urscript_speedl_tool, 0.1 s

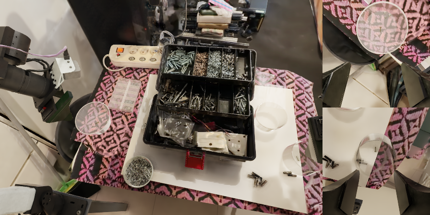R 344 515 128, -5 93 36, 99 0 12, 60. L -341 472 272, 37 91 20, 49 -1 -87, 86. Camera 646, -10 88 46, 99 11 0

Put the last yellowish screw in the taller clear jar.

speedl(in_tool([0.006, -0.001, 0.011, 0.01, 0.01, -0.04]), a=5) # right
rq_move(0) # right
speedl(in_tool([0.000, 0.000, 0.000, 0.00, 0.00, 0.00]), a=5) # left
rq_move(1) # left
